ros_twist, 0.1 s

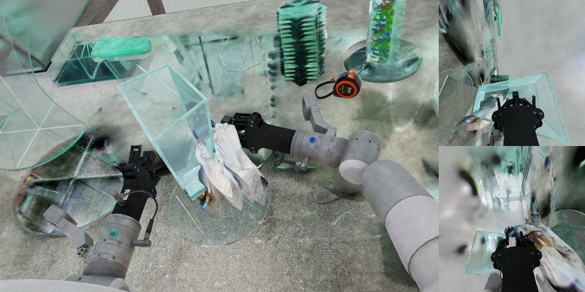R 540 -17 171, 26 96 7, -6 9 -99, 30. L 414 106 225, 100 0 2, -2 8 100, 0. Camera 0 -204 704, 65 27 -71, 18 -96 -20

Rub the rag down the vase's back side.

right_twist: {linear: {x: -0.012, y: 0.003, z: 0.095}, angular: {x: -0.09, y: -0.15, z: 0.03}}
right_gripper: {position: 0.000}
left_twist: {linear: {x: 0.014, y: 0.015, z: -0.003}, angular: {x: -0.13, y: -0.06, z: 0.20}}
left_gripper: {position: 0.000}
